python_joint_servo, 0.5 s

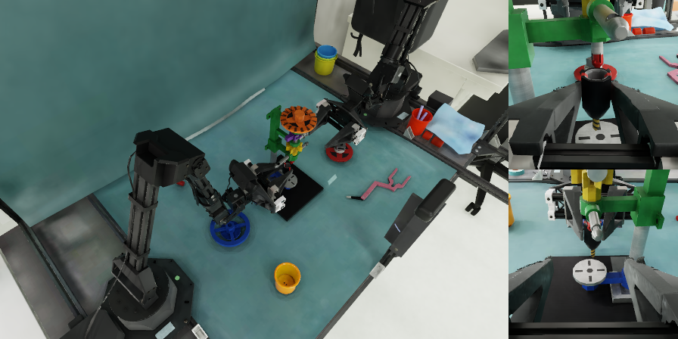R joints 10 -6 69 17 -54 -9, -13 -101 150, 7 98 -17, 100 -7 3, 54. L joints 6 25 53 13 -81 -1, -1 20 106, -12 -99 4, -99 12 -3, 22. Camera -332 450 824, 43 -42 -80, -69 -72 0
right.servo_j([0.169, -0.108, 1.202, 0.293, -0.939, -0.161])
right.gripper.move(0.054)
left.servo_j([0.103, 0.434, 0.930, 0.219, -1.415, -0.010])
left.gripper.move(0.022)

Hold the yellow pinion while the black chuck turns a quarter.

right.servo_j([0.170, -0.108, 1.200, 0.294, -0.940, -0.163])
right.gripper.move(0.055)
left.servo_j([0.067, 0.455, 0.905, 0.154, -1.392, -0.021])
left.gripper.move(0.007)
